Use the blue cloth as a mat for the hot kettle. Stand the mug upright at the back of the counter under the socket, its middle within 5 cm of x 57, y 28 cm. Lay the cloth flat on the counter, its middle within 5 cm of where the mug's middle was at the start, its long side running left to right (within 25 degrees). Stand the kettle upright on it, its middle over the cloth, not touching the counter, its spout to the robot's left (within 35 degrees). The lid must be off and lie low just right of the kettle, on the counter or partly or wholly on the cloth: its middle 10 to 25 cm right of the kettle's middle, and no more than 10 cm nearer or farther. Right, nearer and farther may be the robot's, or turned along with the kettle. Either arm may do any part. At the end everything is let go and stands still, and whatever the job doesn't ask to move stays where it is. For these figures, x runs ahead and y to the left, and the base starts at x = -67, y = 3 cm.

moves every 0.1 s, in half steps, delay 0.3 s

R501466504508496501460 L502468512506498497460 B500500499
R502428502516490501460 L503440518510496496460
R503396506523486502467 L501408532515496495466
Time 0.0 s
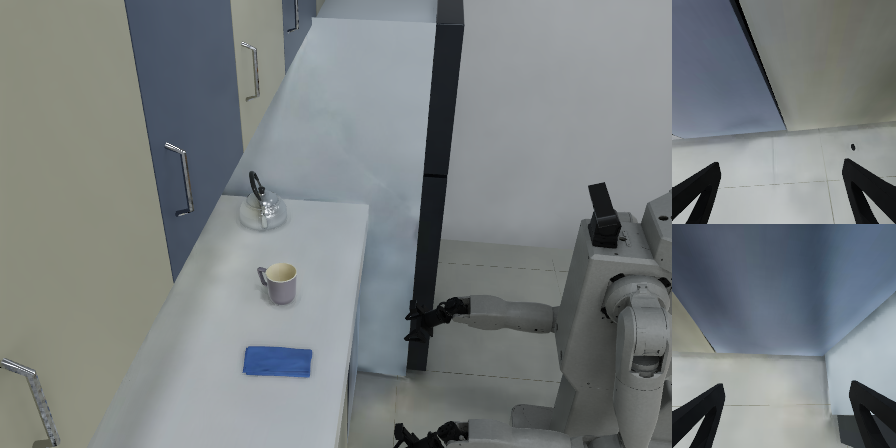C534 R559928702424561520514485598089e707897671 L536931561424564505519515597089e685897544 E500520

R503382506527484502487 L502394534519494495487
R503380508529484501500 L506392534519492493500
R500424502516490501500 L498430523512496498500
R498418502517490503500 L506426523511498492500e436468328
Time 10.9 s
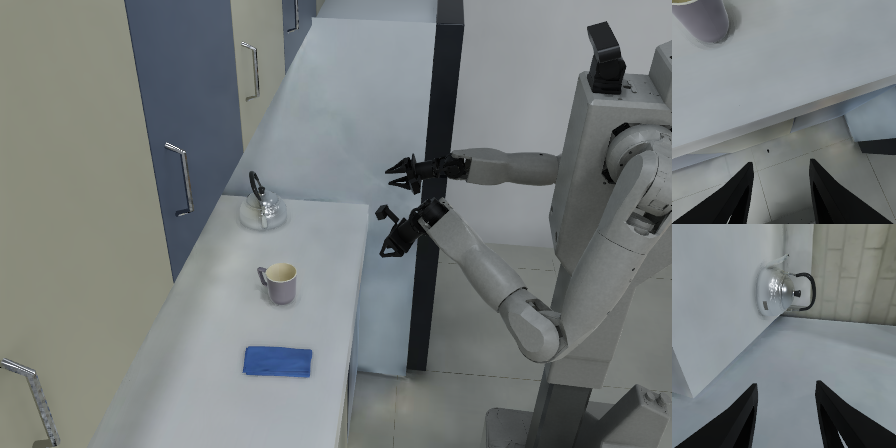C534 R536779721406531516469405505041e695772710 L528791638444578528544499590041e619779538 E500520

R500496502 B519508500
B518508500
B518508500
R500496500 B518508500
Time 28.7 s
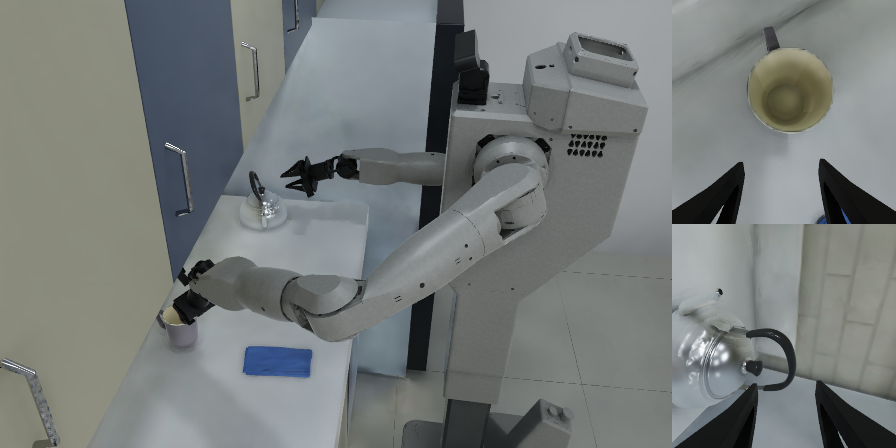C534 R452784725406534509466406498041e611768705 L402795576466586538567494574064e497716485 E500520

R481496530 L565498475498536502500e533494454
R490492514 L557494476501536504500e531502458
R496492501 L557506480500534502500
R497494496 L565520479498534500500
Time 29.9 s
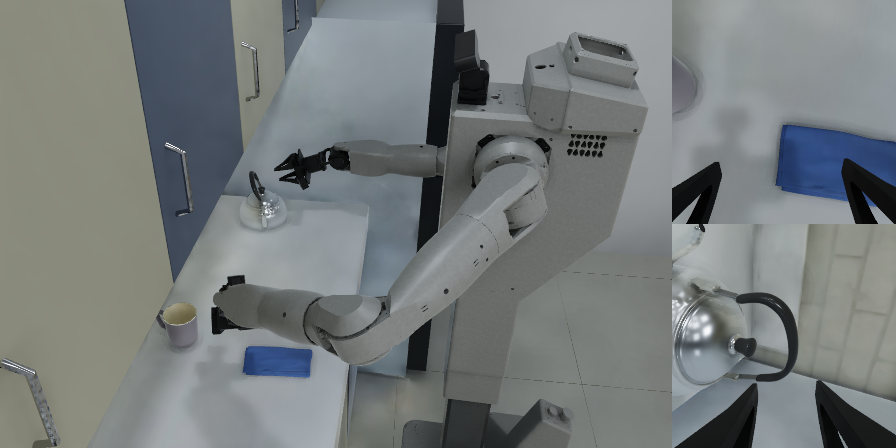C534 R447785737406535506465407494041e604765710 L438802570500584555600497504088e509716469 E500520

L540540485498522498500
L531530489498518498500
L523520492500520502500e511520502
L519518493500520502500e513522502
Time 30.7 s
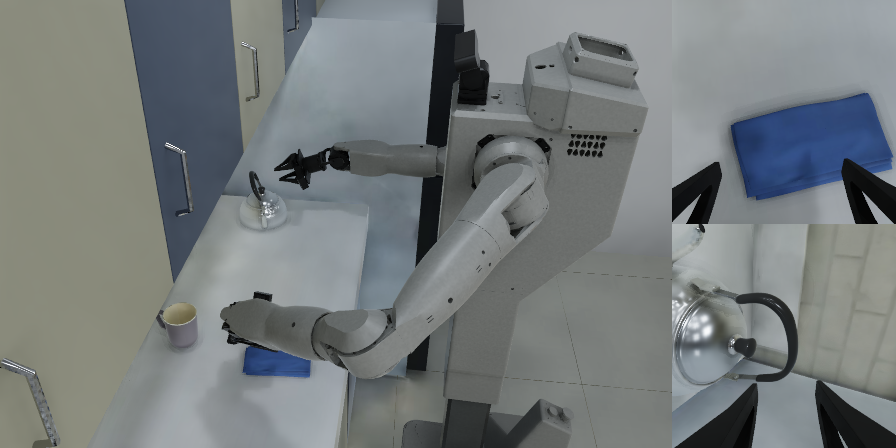C534 R447785737406535506465406494041e604765710 L449812566517583553595500470088e512722469 E500520

L510508496498510502500
L511508496500510500500e507512503
R500496500 L511508496500508500500e509514503
L511512496500506500500
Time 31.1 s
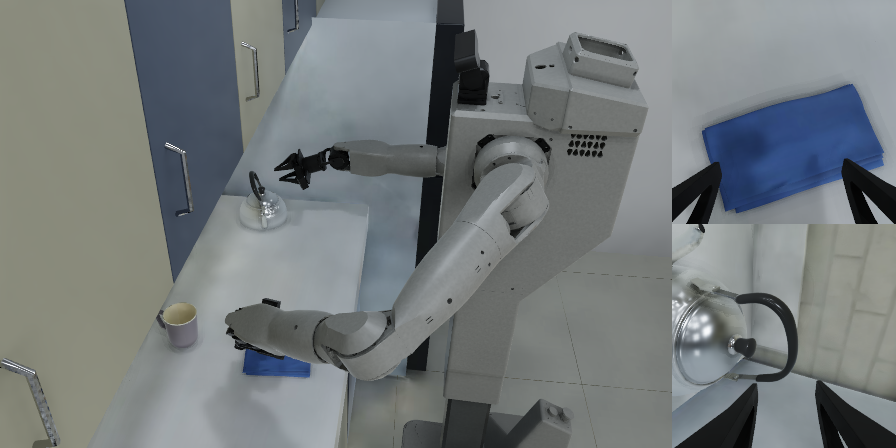C534 R447785737406535506465406494041e604765710 L453815566520583551593500463088e513724470 E500520

L511510496
L506504497
hold
hold
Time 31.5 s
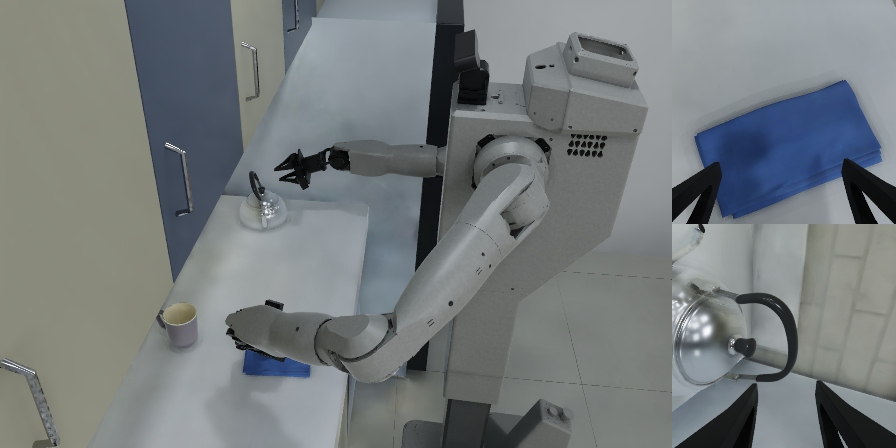C534 R447785737406535506465406494041e604765710 L454816565523583551591500459088e514725470 E500520

hold
hold
hold
hold
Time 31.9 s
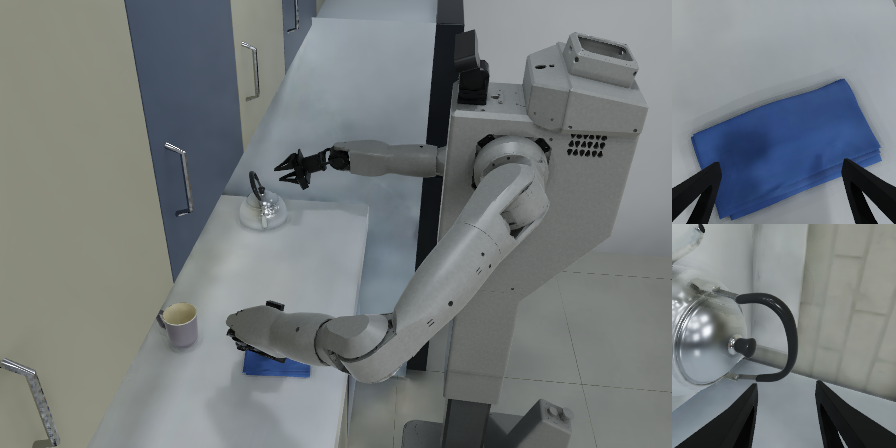C534 R447785737406535506465406494041e604765710 L454817565523584550591500459088e514726470 E500520

hold
hold
hold
hold
R500496500
R500496500
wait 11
L500502502
L503508506
L505510507
L507510507
L505510505
L503510506
L503506506
L503508506500502500500
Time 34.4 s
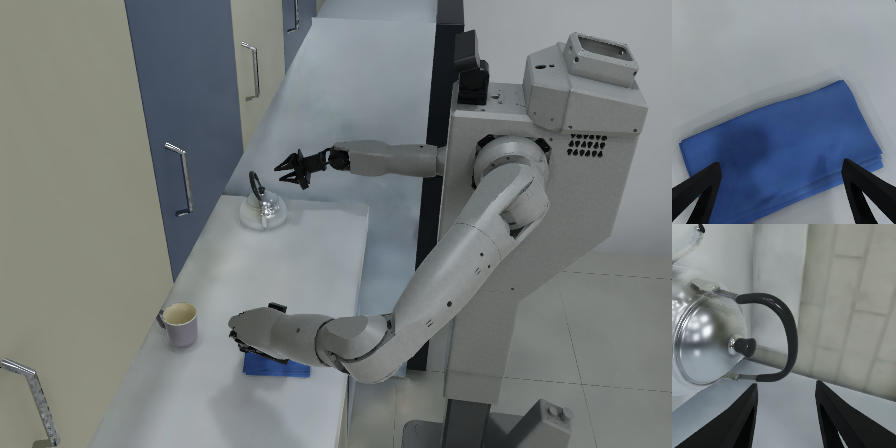C534 R447785737406535506465406494041e604765710 L456820566523584550591499458088e513727471 E500520

L501508506
L501510506
R500496500 L505510505
L505512505
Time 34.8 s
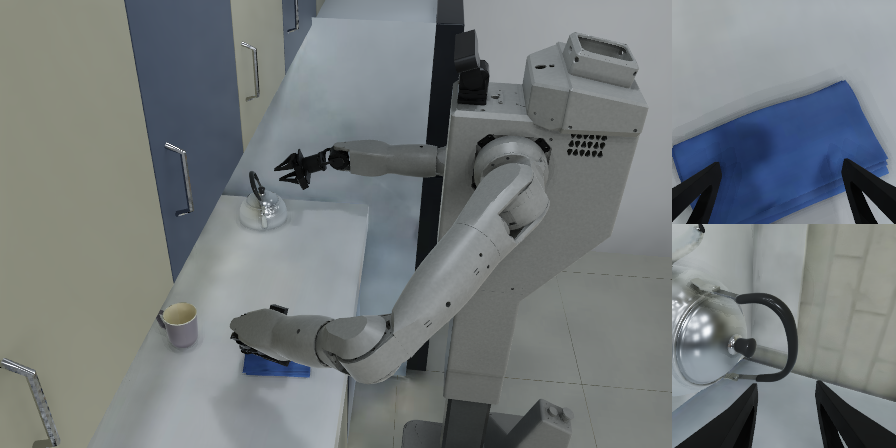C534 R447785737406535506465406494041e604765710 L456822567524584549591499458088e513728472 E500520

L503510504
L501510504
L501510504e505514507
R500496500 L500512502e505514507
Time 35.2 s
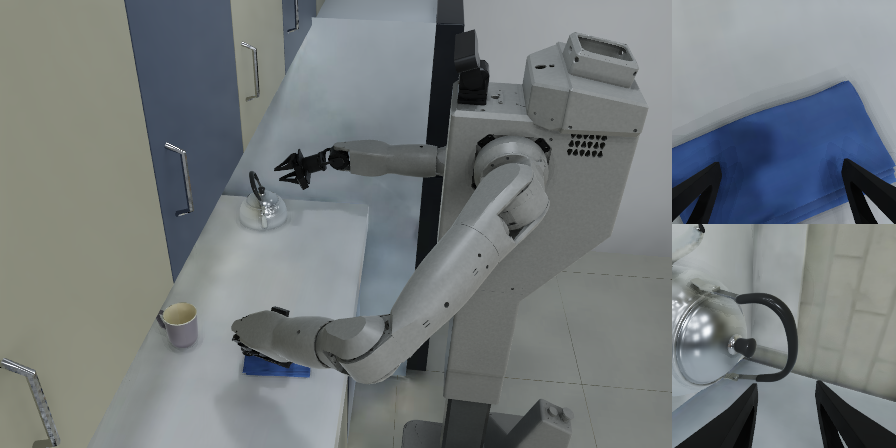C534 R447785737406535506465406494041e604765710 L457824568524584549591499458088e513729473 E500520

L502510502
L502508500
L500510500
L500500500
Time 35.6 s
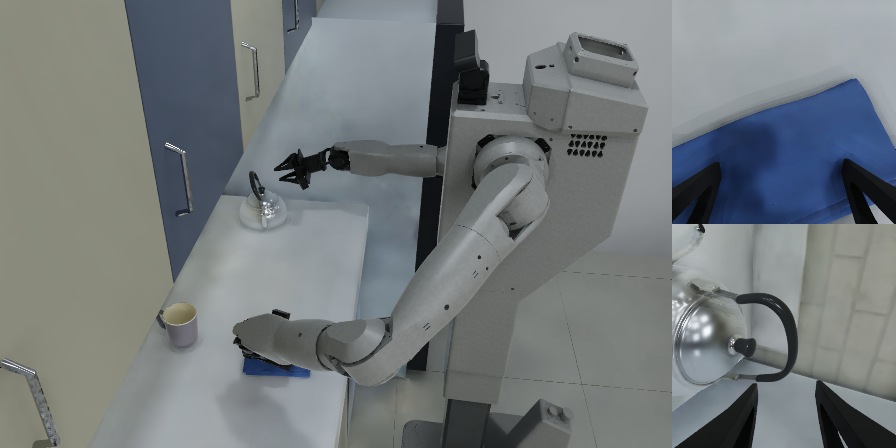C534 R447785737406535506465406494041e604765710 L457827568523584550591500458088e514732474 E500520

L500500500
R498496500
hold
L499500518502488500500
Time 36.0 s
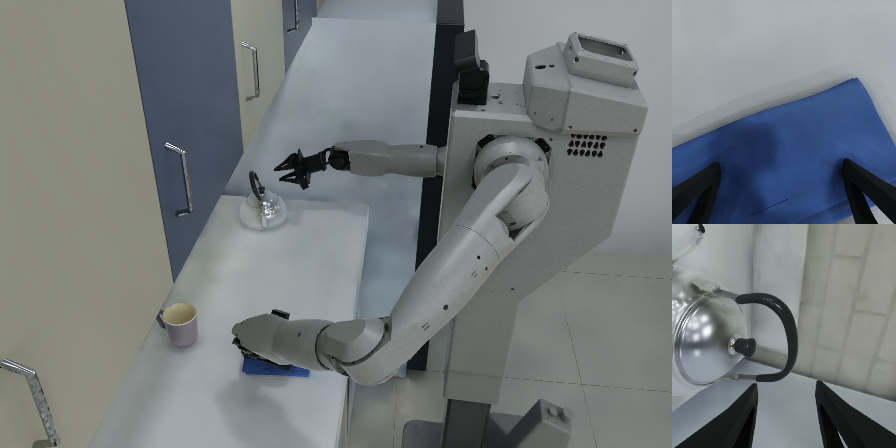C534 R447785737406535506465406494041e604765710 L457827569524583550590500457088e514732475 E500520

R500496500 L499502539502476500500
R500496498 L501502555502466500500
R500496500 L507502564502464500500
L509502565504464499500
L507502566504464499500
R500496498 L507502566504464497500
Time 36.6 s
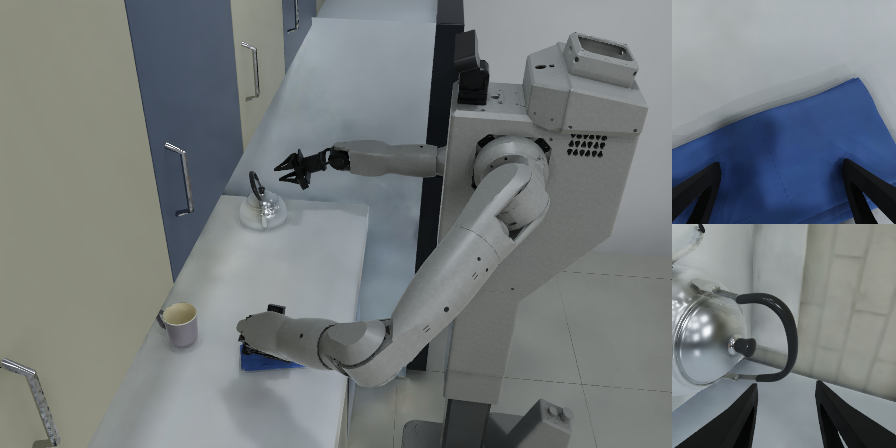C534 R447785737406535506465406494041e604765710 L454827576512583554597502475088e515735476 E500520

R500496498 L509502565502466498500
L508504570504464497500
L510504571504464497500e527556536
L512504571504464497500e532562541
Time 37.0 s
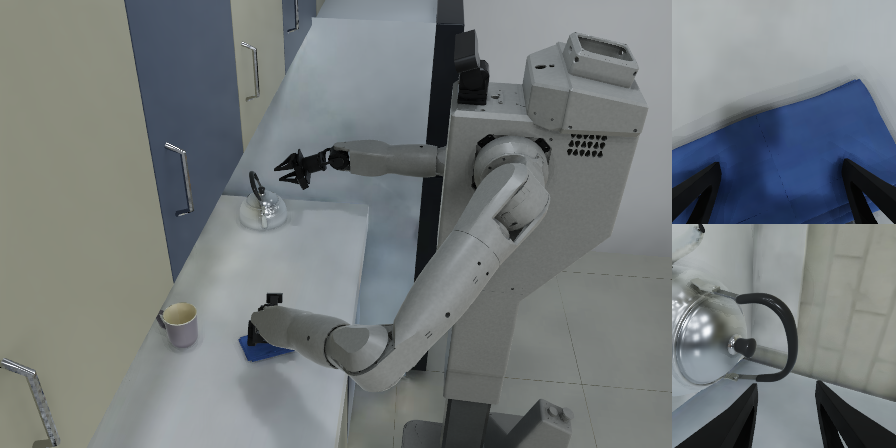C534 R447785737406535506465406494041e604765710 L453827590494582557600503506088e517742480 E500520

L518510570504464497500
L517508572506466497500
L515506573506466497500
L512506571503464495500
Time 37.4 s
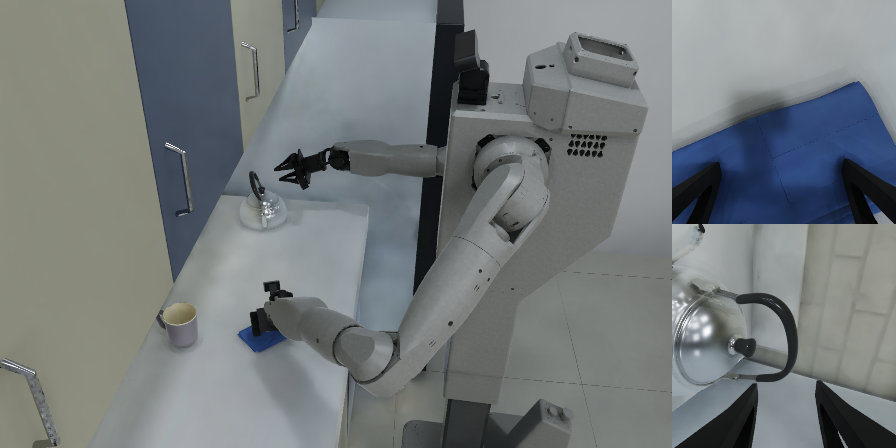C534 R447785737406535506465406494041e604765710 L451827603478581555594504533088e522752487 E500520

L514506571503464495500
L513508577506464497500
L515508575506464497500
L515506575505464495500e531542586
